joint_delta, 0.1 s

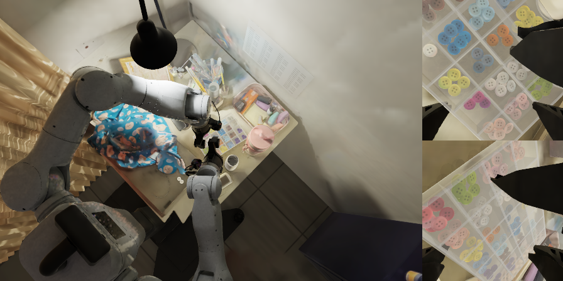R joints -68 -60 40 -110 -68 7 59, 454 -16 65, 59 31 -74, 45 63 63, 79. L joints -14 -73 51 -77 -107 41 -17, 447 66 49, -6 -21 -98, -79 -59 17, 79. Camera 304 -122 1172, 13 14 -98, 72 -69 0

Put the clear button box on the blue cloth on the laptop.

R501504500483510489503500 L486518496461476502530500
